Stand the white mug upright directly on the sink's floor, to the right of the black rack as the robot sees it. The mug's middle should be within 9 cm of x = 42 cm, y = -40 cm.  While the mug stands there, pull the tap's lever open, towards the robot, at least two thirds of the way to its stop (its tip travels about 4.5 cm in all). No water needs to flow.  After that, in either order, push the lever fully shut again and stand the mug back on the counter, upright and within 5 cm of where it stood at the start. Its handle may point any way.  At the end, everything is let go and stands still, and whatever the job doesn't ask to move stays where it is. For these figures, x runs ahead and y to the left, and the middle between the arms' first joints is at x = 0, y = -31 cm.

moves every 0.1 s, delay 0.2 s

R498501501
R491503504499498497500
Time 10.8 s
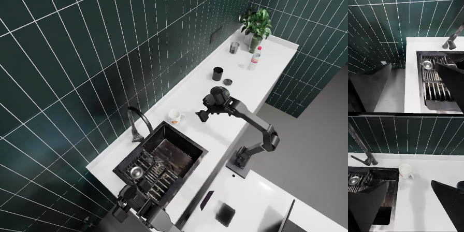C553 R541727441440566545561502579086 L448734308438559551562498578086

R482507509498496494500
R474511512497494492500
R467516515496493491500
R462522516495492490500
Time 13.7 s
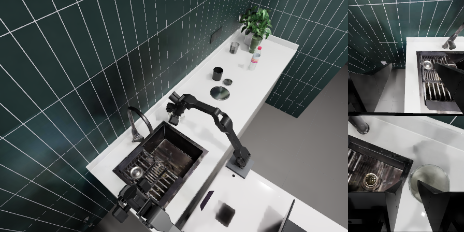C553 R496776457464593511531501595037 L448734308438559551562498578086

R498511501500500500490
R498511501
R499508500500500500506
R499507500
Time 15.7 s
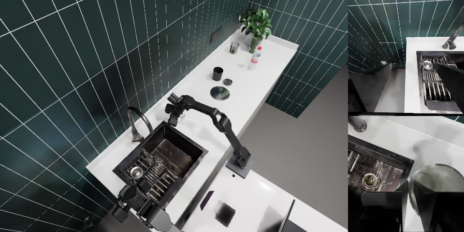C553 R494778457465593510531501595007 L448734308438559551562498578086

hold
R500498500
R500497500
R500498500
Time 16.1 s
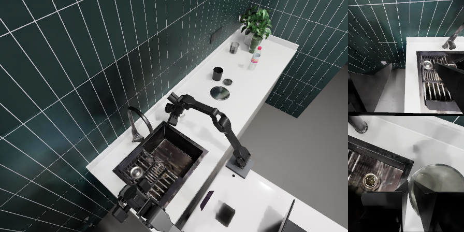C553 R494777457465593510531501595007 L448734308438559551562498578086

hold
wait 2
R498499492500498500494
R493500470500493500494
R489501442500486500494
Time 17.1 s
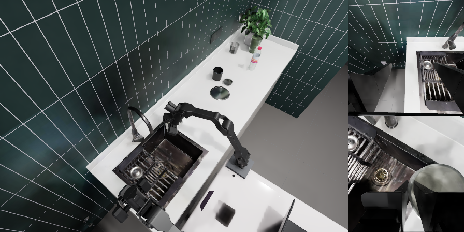C553 R490777432463593503511502599007 L448734308438559551562498578086

R514507434500483500494
R511505460500490500494
R505502484500496500494
R501500498
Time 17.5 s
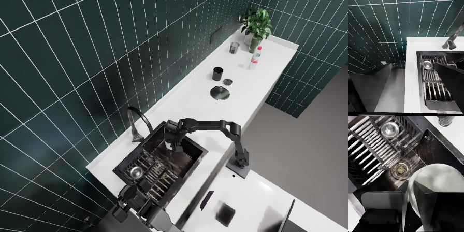C553 R492779401464593493485502599007 L448734308438559551562498578086

hold
hold
hold
R498504500
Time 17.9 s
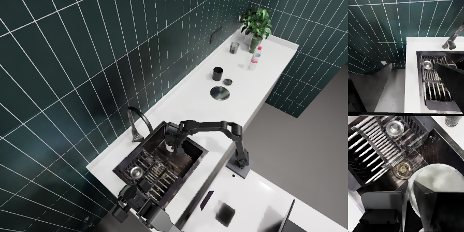C553 R493779399464593492483502598007 L448734308438559551562498578086

R495517501
R492535502
R490551502501500499494
R491561502
R494567501502500498494
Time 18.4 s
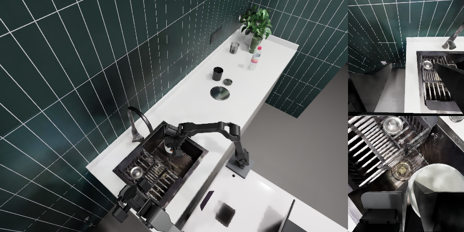C553 R491788399463593492483502598007 L448734308438559551562498578086

R500570500
R505567500502500498494
R509562498
R511552499
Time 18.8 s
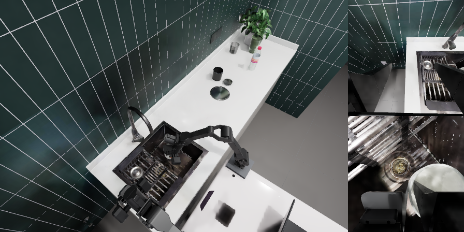C553 R490814399465594494483500598007 L448734308438559551562498578086

R511539498501500499494
R508523499
R503509500
R501503500
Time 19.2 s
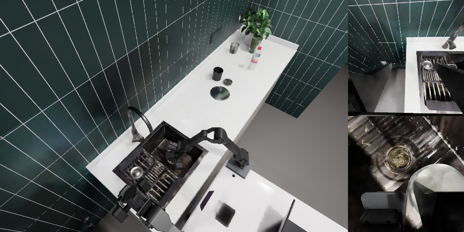C553 R494832399466594495483499598007 L448734308438559551562498578086

hold
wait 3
R501503500
R500504500
R500506500
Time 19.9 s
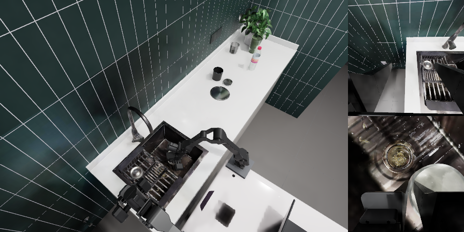C553 R494834398466594496482498598007 L448734308438559551562498578086

R500505500
R500504500
R500504500
R500502500500500500530
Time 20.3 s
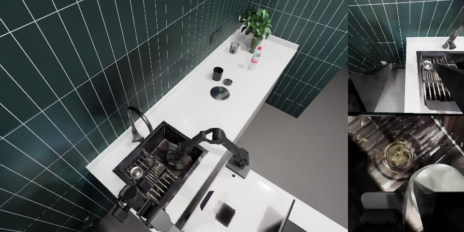C553 R494836398466594496482498598007 L448734308438559551562498578086

R500500500500500500530
R500500500500500500525
hold
hold
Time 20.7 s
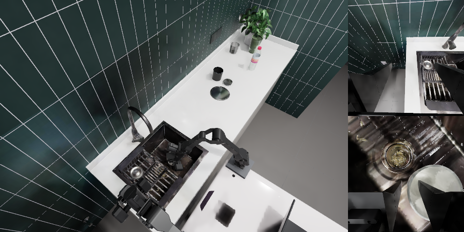C553 R494836399466594496483498598039 L448734308438559551562498578086

hold
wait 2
R500494500
R501488501
R502484501
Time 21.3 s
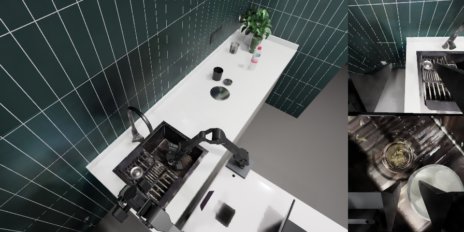C553 R494836399466594496483498598035 L448734308438559551562498578086

R502488500
R502489500
R503487500
R504485501
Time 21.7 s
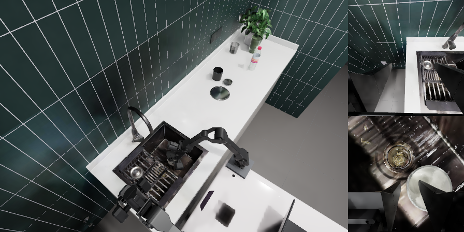C553 R494831399466594496483498598035 L448734308438559551562498578086

R503488500
R504489501
R505488501
R505486500
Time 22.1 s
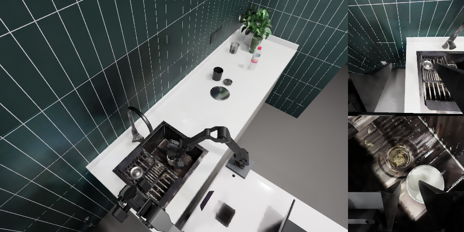C553 R496826399466594496483498598035 L448734308438559551562498578086

R504489500
R502494500
hold
hold
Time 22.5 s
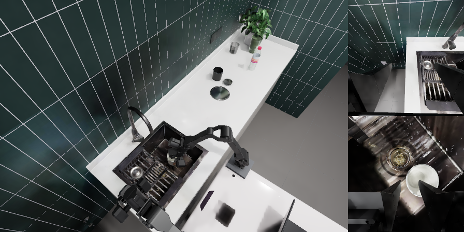C553 R497822399466594496483498598035 L448734308438559551562498578086

hold
L497501506501500499500
L490502521505500498500
L482506542510501496500
L477511563515502493500
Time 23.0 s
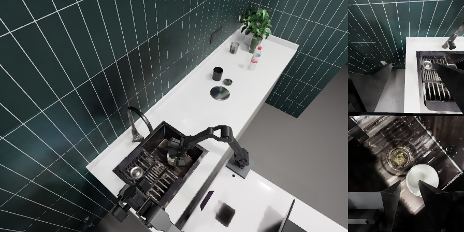C553 R497821399466594496483498598035 L447734310438559551562497578086

L476518579518503490500
L480526591520503488500
L487534596521503486500
L496541597520504484500
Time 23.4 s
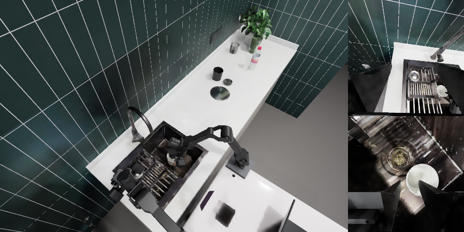C553 R497821399466594496483498598035 L439741337445553564562475574086

L505544591518505484500
L512546580516505485500
L516543566513505486500
L515533549510504489500
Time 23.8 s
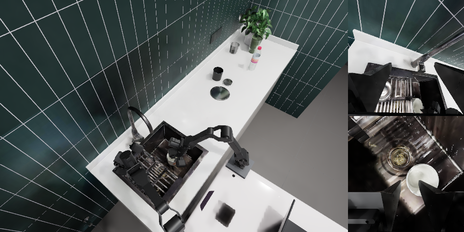C553 R497821399466594496483498598035 L438758376459545579556444561086

L511521529506502493500
L504507511502501498500
L500501502
hold
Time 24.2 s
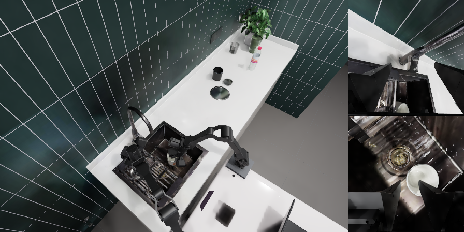C553 R497821399466594496483498598035 L444770393467540586550430552086

hold
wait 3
L499503506500500500470
L498504511500500500470
L499506514500500500483
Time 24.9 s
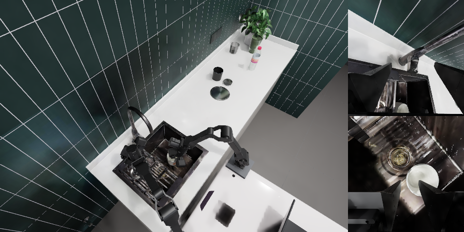C553 R497821399466594496483498598035 L443770394467540586550431552073

L500504509500500500505
L498505508500500500478
L497504510500500500477
L497503511500500500492
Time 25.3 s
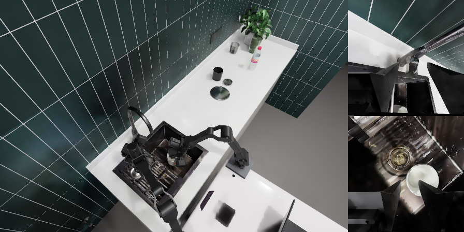C553 R497821399466594496483498598035 L443772398468540586551431551050

L499502506500500500509
L499504505
L498503506
L498502505
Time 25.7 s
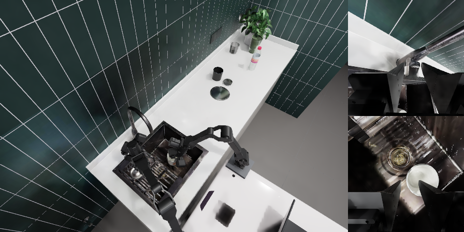C553 R497821399466594496483498598035 L442774401468540586551431551033

L499501502500500500466
L500500501500500500466
L500501500500500499480
L500499500500500500483
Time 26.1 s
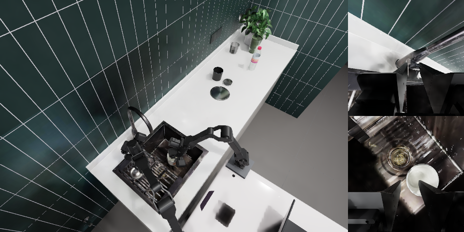C553 R497821399466594496483498598035 L441775403468540586551431551019

L500500500500500500483
L499500500500499500483
L502501499502497502490
L505500498504495504490
L505502496505494504490
L505503497504495504490
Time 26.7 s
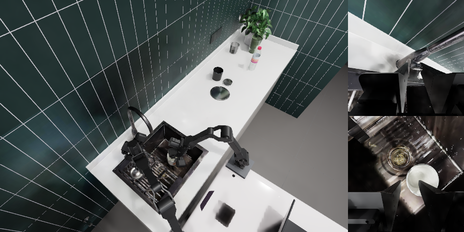C553 R497821399466594496483498598035 L441775403465538585550431552018

L504502497503495503490
L504501498503495503490
L504502498503496503490
L505502498503496504490
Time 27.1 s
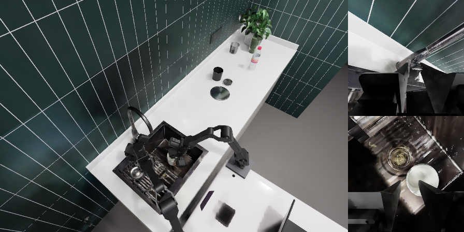C553 R497821399466594496483498598035 L443775402456531584551431551018

L505501498503496504490
L503502498502497502490
L504502499502497502490
L504502499502497503490
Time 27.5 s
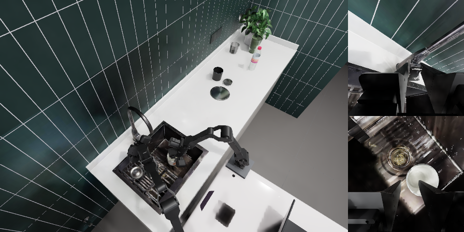C553 R497821399466594496483498598035 L444776402450525583551431552018

L505503498502496503490
L505501499503496503490
L505502499503496504490
L504502499502497503490
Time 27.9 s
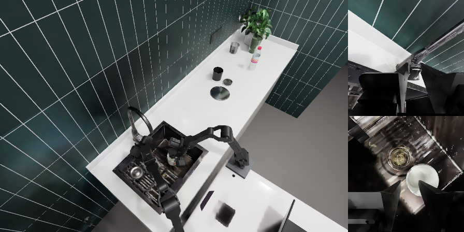C553 R497821399466594496483498598035 L445777402445520581551431552018

L502501499
hold
hold
hold
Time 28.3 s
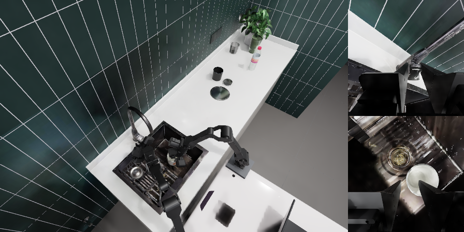C553 R497821399466594496483498598035 L445777402442516579551431552018

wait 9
L498499501498503498490
L496498502496505496490
L494497503495506495490
L495497502496506495490
